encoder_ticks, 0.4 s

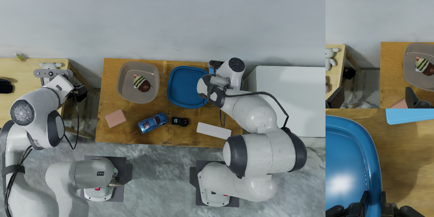R joints -6 3 9 -147 12 149 -5, 452 -259 105, 0 11 -99, -3 -99 -11, 21. L joints 5 -64 7 -161 1 126 8, 352 362 406, 50 -2 -87, 0 -100 2, 88. Camera 69 -19 1358, 21 0 -98, 4 -100 0
1984,2080,2154,377,2183,3746,1988,21,2106,1317,2124,211,2057,3481,2143,88

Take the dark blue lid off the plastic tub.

1972,2195,2165,393,2225,3838,1928,0,2106,1317,2124,211,2057,3481,2143,88
